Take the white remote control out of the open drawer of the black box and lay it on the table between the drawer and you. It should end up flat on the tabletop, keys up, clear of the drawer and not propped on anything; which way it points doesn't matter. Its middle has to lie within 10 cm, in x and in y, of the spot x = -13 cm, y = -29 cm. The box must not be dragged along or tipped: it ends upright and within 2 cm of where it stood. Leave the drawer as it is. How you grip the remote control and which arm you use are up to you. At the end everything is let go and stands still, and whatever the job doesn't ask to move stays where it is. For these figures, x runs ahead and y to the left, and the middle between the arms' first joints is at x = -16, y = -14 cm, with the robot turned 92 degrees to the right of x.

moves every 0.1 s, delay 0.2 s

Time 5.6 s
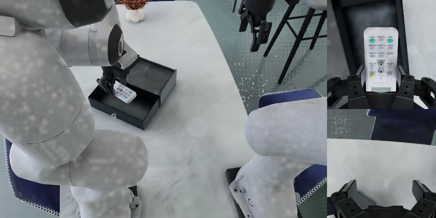C554 R562627404501600500519500402085e581542287 L465676398500600500441500420047e461534315

L544500463
L545499464
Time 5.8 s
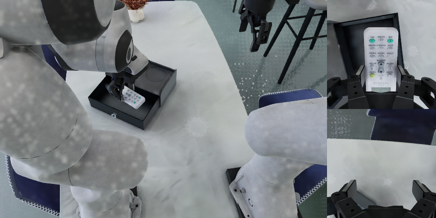C554 R562627404501600500519500402085e581542287 L471676393500600500441500420047e462533310

L544499465
L544500465
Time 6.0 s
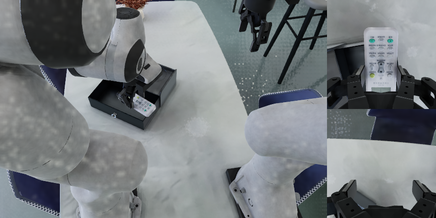C554 R562627404501600500519500402085e581542287 L480676385500600500440500420047e462533304

L544503464
L544504464
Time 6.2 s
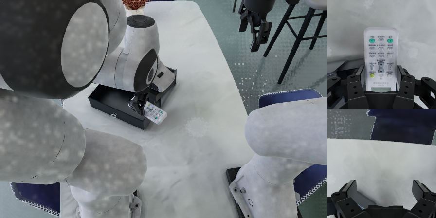C554 R562627404501600500519500402085e581542287 L492676376500600500440500420047e462533297

L540516468
L536528472
